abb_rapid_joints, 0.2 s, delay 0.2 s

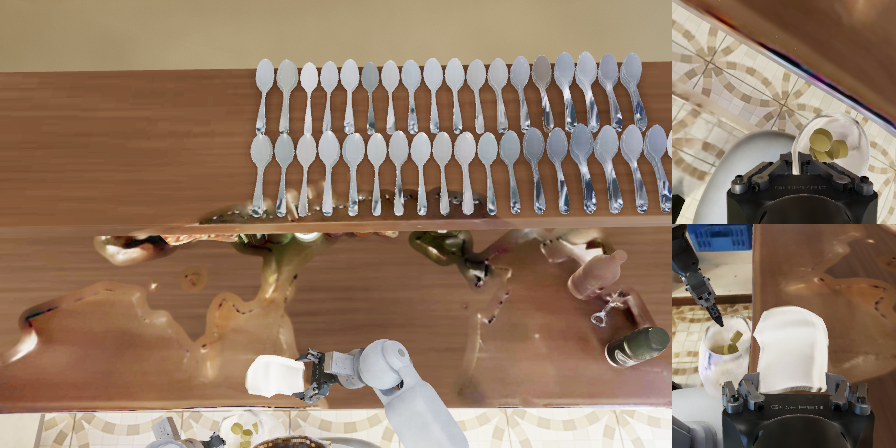R joints -76 71 2 112 -32 -30 -67, 271 51 39, 8 67 -73, 99 -12 -1, 75. L joints 80 -15 31 -121 -114 -10 -32, 142 235 -60, 20 -20 -96, 43 -86 27, 8. Camera 40 -43 1380, 43 -2 -91, -5 -100 0
T_ROB_R: MoveAbsJ [-75.9,71.3,2.1,111.9,-31.6,-30.1,-66.8], vmax, fine, tool0;
T_ROB_R: g_MoveTo 74.7;
T_ROB_L: MoveAbsJ [80.3,-14.7,31.4,-121.2,-114.1,-10.0,-32.2], vmax, fine, tool0;
T_ROB_L: g_MoveTo 8.1;

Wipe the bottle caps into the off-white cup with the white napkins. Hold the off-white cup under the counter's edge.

T_ROB_R: g_MoveTo 34.1;
T_ROB_L: MoveAbsJ [85.3,-5.5,32.1,-128.8,-119.5,-20.4,-29.3], vmax, fine, tool0;
T_ROB_L: g_MoveTo 0.0;
